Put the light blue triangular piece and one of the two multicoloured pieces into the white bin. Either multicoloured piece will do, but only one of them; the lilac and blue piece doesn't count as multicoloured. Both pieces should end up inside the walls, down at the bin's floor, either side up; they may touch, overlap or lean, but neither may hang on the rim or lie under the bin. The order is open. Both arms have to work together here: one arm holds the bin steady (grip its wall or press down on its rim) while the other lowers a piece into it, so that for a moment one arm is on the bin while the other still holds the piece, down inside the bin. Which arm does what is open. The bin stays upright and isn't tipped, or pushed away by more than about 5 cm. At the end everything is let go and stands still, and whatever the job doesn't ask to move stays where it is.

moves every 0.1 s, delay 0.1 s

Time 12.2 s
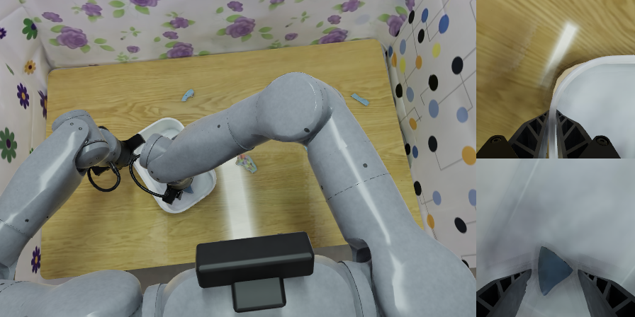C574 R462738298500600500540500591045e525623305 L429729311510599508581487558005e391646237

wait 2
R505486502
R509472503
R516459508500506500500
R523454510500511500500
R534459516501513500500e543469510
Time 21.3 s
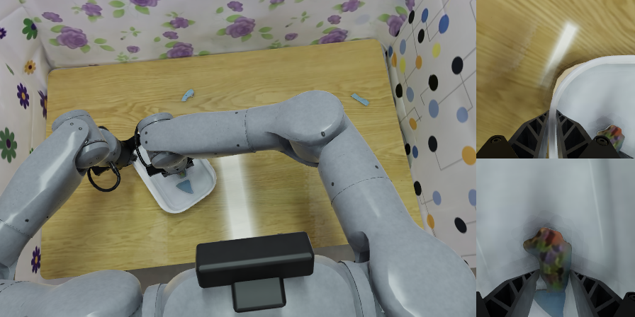C574 R459736308500600500592500540028e532643304 L429729311510599508581487558005e391646237

R500501498e501505498
Re501505498
R499501498
hold
hold
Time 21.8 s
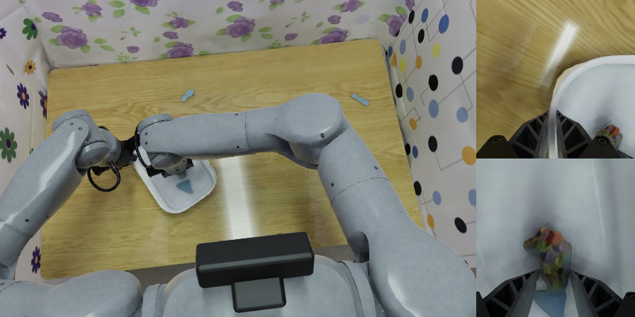C574 R458736308500600500591500540028e532644303 L429729311510599508581487558005e391646236

R500500499499500500514 L500500500500500500528
R500500499500500500514 L500500500500500500528
R500500500500501500510 L500499501501500499521
hold
hold
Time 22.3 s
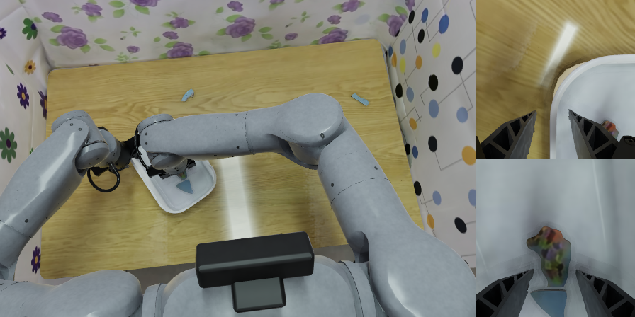C574 R458736307500600500591500540041e532644303 L428729310511599508580487558032e390646236

hold
hold
R500489500
R500479500
R499465502 L499487499
R499458503 L498474498
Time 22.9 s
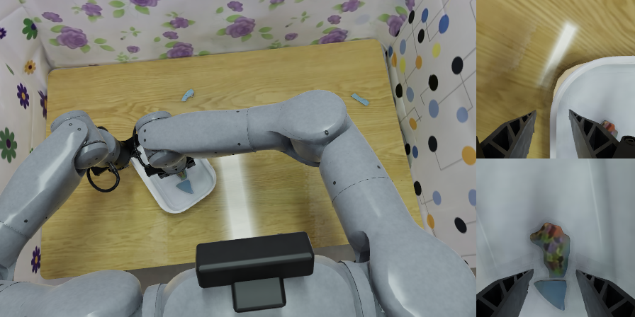C574 R459727307501600499592500540041e534640305 L429726310511599508580486558032e389643235

R498453503 L495462499
R499452503 L494457499
R499470503 L494472501
R499489503 L496490502
hold
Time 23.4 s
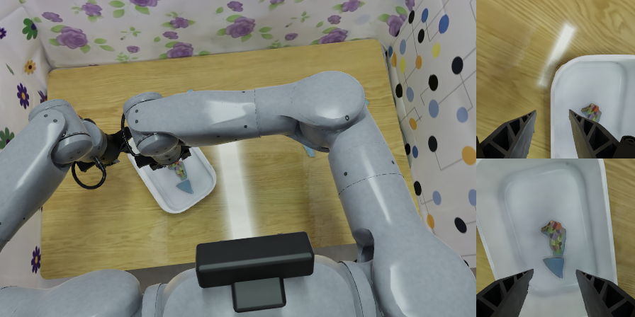C574 R458713307500600500592500540041e536633308 L427714310511599509580486558032e387638234

hold
hold
hold
hold
hold
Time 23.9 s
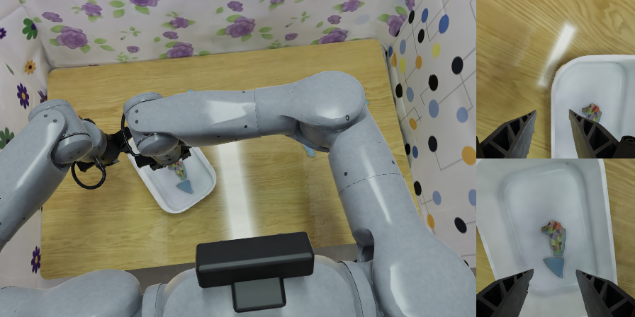C574 R458713307500600500592500540041e536633308 L427714310511599509580486558032e387638234

hold
hold
hold
hold
hold
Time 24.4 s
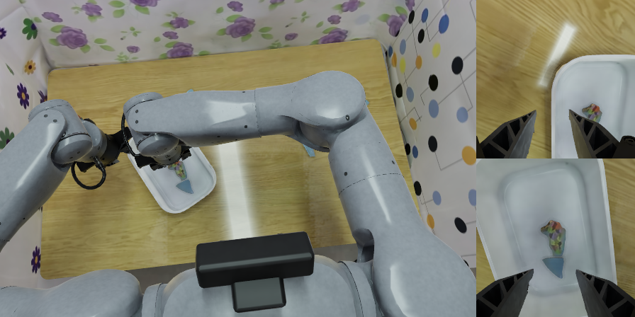C574 R458713307500600500592500540041e536633308 L427714309511599508580486558032e387638234

hold
hold
hold
hold
hold
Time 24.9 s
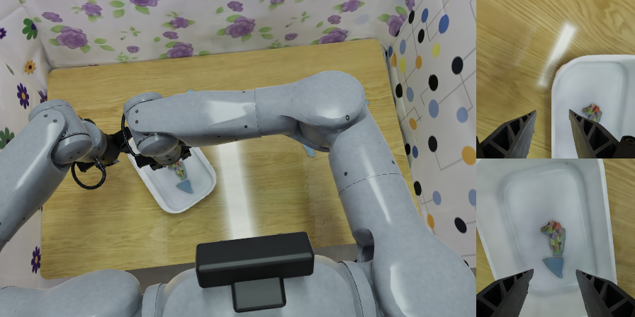C574 R458713307500600500592500540041e536633308 L427714309511599508580486558032e387638234

done
